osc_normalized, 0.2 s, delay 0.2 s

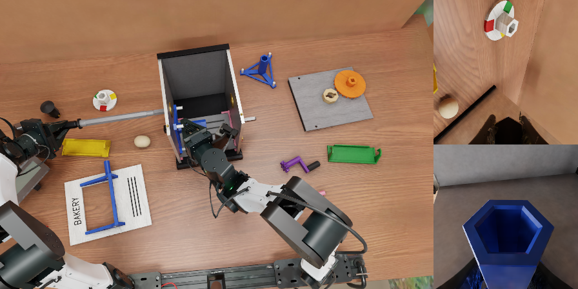R 393 52 161, 87 47 -15, -18 0 -98, 29. L 426 378 160, 68 -45 -58, 67 6 74, 18. Camera 54 -9 947, 34 -2 -94, -9 -100 -1

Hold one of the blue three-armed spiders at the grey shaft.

[0.071, 0.007, 0.002, 0.000, 0.000, 0.000, 1.00, 0.000, 0.000, 0.000, 0.000, 0.000, 0.000, 1.00]
